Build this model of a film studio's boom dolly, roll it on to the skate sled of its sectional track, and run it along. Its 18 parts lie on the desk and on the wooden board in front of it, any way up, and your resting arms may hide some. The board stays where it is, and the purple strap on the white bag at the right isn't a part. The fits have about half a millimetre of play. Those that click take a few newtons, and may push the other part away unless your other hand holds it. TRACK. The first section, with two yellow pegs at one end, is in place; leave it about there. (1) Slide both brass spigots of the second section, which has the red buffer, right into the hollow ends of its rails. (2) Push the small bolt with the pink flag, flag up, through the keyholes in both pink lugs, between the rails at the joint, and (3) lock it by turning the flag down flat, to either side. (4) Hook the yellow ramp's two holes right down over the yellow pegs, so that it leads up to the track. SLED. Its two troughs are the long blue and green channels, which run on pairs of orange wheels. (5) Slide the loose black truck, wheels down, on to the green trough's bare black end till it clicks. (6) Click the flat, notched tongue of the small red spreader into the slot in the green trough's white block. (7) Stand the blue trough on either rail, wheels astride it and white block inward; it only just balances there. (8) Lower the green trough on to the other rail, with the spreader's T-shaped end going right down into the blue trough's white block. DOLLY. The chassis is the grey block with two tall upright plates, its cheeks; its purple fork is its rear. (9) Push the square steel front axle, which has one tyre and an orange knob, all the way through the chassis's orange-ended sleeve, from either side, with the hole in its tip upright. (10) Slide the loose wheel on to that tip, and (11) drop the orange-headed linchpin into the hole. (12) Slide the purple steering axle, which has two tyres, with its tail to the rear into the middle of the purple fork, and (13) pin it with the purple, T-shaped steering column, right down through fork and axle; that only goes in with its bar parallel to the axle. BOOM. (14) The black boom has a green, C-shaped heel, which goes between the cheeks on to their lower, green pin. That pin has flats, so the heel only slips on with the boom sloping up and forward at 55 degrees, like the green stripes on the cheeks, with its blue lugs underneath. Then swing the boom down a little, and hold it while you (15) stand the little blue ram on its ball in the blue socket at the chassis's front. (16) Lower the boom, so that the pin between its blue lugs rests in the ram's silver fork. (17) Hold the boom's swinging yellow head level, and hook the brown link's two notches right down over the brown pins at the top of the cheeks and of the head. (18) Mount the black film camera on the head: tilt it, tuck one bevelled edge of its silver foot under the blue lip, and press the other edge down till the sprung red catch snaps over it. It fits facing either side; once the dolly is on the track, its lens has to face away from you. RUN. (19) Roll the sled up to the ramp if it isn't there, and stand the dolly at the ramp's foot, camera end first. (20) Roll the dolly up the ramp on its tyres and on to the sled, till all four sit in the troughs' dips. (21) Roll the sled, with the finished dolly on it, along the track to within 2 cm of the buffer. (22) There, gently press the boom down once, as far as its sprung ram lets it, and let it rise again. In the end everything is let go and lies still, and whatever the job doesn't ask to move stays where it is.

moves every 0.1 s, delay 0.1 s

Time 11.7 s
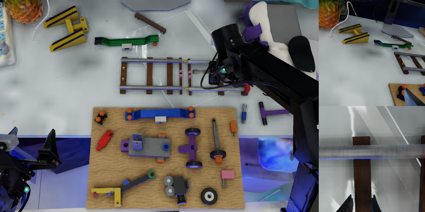C568 R543710355499594534600501500016 L431681308517520597597478488088

R500499503
R500500503
R500500503
R500500503
R500499503
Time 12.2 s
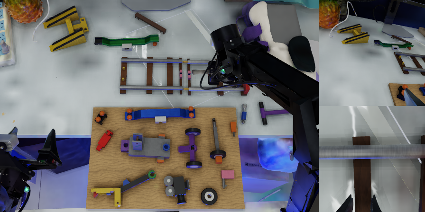C568 R543710355499594535600501500016 L431681308517520597597478488088

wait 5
R499501500
R498501500
R496501500
R494501499499501500490
